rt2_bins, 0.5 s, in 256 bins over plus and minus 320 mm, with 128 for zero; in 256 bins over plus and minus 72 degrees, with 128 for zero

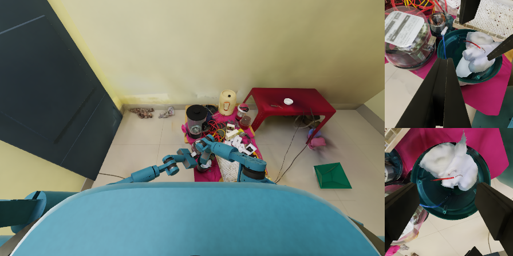R 460 -100 171, 1 0 -100, -88 47 -1, 57. L 466 -24 188, 36 -57 -74, -85 -52 -1, 0. Base. Camera 64 2 1101, 60 0 -80, 0 -100 0

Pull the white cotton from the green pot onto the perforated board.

0 127 130 127 128 129 122 56 128 129 127 128 128 128 255 128 128 128
